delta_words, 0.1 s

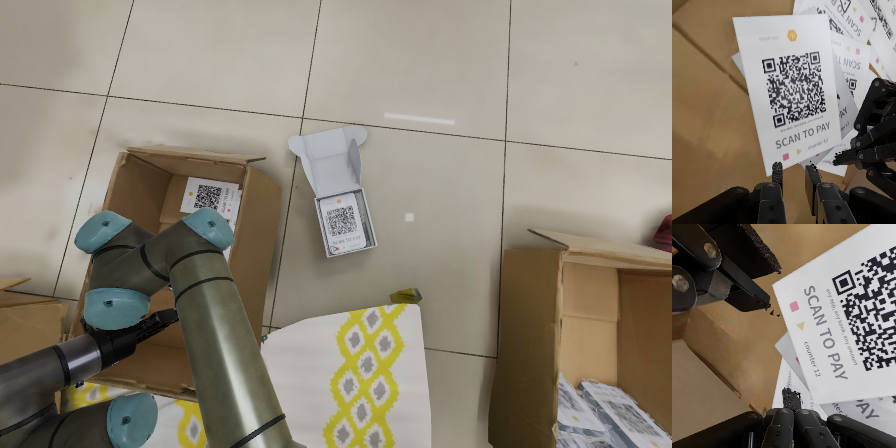R -303 682 -83, 31 86 -42, -28 50 82, 0. L -389 650 -131, 43 87 25, 73 -50 47, 21. Camera 711, -1 99 14, 100 1 0

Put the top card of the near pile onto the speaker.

R left 1 up 21 away 2 tipaway 0 L left 2 away 3 ccw 2 tipleft 1 close 1
